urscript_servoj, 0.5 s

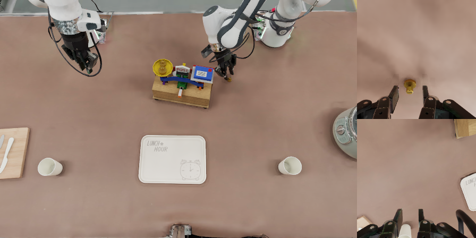R joints 32 -28 -1 -140 -15 120 -116, 406 -341 338, 24 -11 -96, 42 91 0, 25. L joints -41 10 -19 -150 53 138 28, 255 257 32, 35 35 -87, -71 70 0, 37. Camera 852 20 1050, -33 -2 -94, -1 100 -2
servoj([0.5546, -0.4937, -0.0213, -2.4417, -0.2672, 2.0949, -2.0204]) # right
rq_move(180) # right
servoj([-0.7171, 0.1758, -0.3270, -2.6229, 0.9316, 2.4048, 0.4902]) # left
rq_move(143) # left

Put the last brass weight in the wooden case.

servoj([-0.7183, 0.1858, -0.3217, -2.6104, 0.9332, 2.3987, 0.4930]) # left
